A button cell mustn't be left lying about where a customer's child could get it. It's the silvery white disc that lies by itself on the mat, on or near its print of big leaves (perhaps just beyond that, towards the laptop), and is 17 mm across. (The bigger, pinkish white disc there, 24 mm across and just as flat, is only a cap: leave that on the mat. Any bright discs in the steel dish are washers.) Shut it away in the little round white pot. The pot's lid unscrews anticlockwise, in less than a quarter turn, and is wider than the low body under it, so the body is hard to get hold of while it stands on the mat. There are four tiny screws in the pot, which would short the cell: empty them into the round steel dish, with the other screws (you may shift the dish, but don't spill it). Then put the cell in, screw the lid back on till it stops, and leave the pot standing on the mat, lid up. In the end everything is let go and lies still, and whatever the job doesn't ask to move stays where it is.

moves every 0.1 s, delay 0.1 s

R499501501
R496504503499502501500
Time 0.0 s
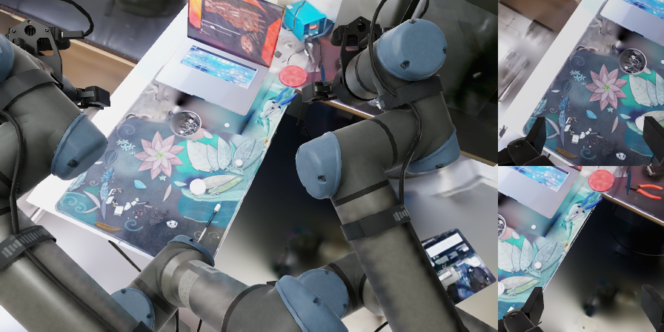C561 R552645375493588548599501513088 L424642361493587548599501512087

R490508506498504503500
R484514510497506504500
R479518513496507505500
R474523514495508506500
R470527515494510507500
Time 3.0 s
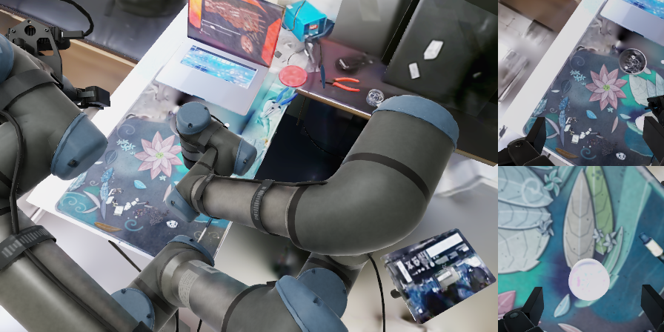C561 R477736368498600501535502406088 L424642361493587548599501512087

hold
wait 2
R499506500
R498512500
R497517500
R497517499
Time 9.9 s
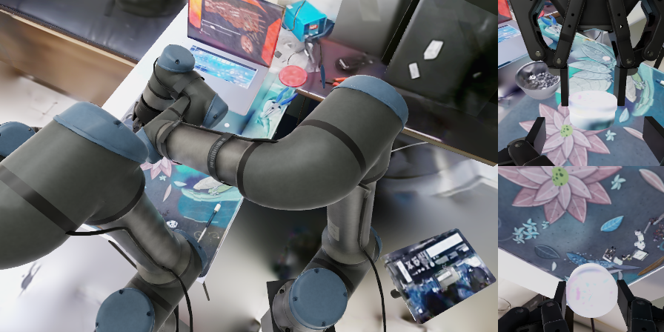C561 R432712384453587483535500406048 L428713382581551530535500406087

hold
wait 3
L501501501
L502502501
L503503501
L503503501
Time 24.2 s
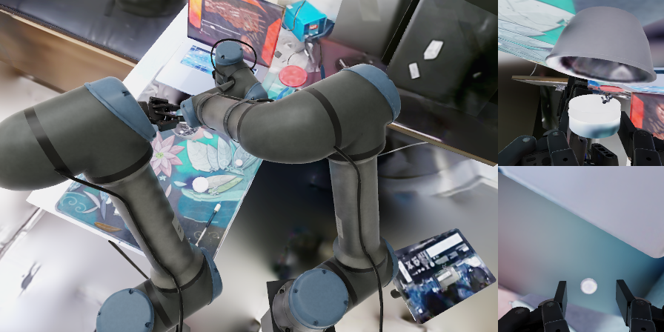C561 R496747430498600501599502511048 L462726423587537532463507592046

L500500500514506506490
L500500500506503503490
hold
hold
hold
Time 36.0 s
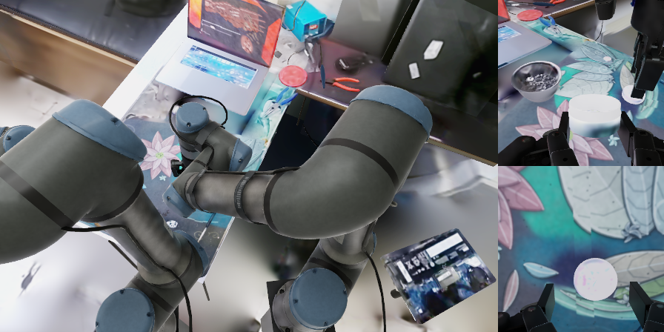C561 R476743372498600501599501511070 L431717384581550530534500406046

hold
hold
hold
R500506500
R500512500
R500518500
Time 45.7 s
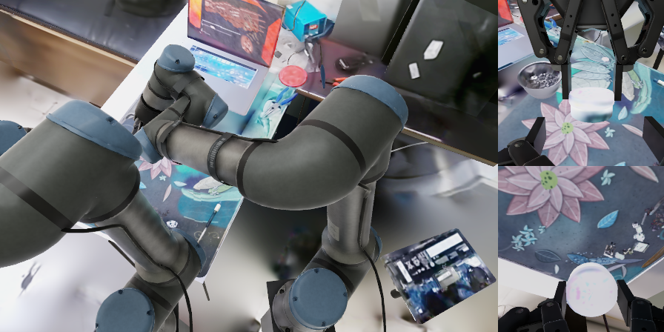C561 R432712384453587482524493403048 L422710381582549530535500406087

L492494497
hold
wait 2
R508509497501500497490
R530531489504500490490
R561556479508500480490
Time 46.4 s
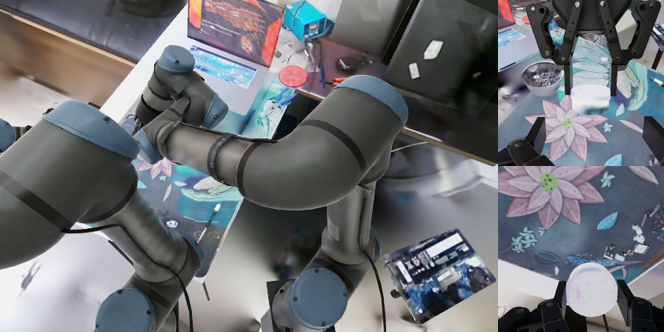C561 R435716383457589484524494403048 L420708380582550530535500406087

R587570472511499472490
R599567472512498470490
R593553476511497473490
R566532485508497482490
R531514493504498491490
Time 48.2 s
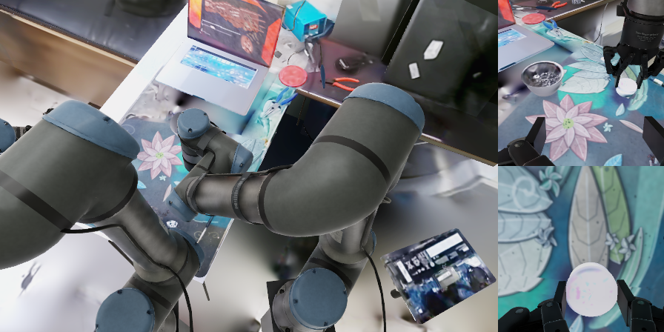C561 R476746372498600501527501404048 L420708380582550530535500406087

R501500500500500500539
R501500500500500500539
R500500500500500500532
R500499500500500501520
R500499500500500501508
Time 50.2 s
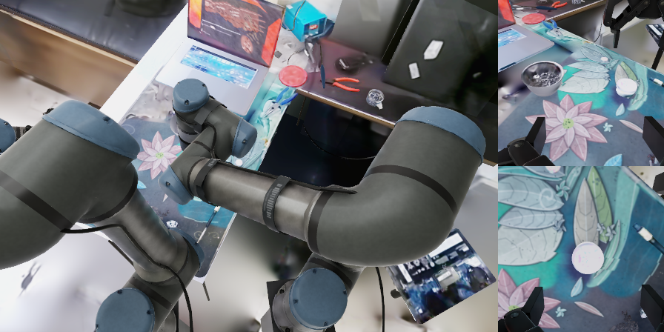C561 R476721372498600501527501404087 L420708380582550530535500406087

hold
hold
hold
hold
hold
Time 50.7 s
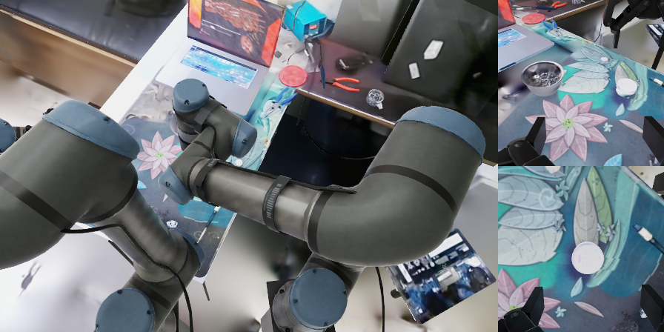C561 R476721372498600501527501404087 L420708380582550530535500406087

done
